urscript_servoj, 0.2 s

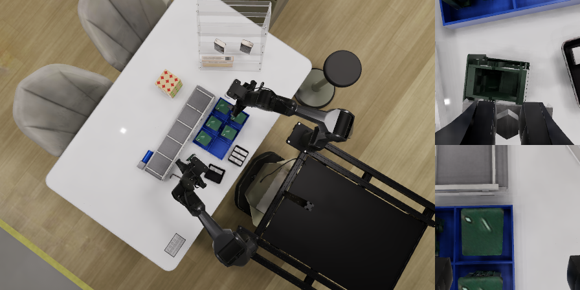R joints 12 93 -80 -8 49 18, 400 -219 189, 48 1 -88, 3 -100 0, 70. L joints -17 113 -92 -18 66 89, 388 126 120, 12 -33 -94, -97 17 -18, 13. Camera 326 31 1187, 3 -4 -100, -83 -56 0
servoj([0.2025, 1.6161, -1.3889, -0.1313, 0.8537, 0.3065]) # right
rq_move(56) # right
servoj([-0.2891, 1.9777, -1.6045, -0.3099, 1.1545, 1.5601]) # left
rq_move(218) # left

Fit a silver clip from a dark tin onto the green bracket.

rq_move(55) # right
servoj([-0.2713, 1.9947, -1.6463, -0.3196, 1.1696, 1.6145]) # left
rq_move(255) # left
